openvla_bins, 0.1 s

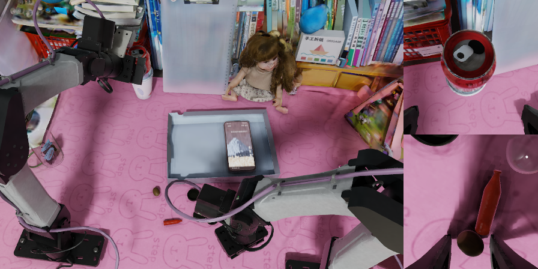R 86 263 821, -1 58 81, 88 -38 28, 33. L -200 -183 931, 21 -16 96, 96 24 -17, 89. Camera 834, 0 -58 -81

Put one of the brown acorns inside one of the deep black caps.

128 128 128 128 128 128 96 128 128 128 128 128 128 255
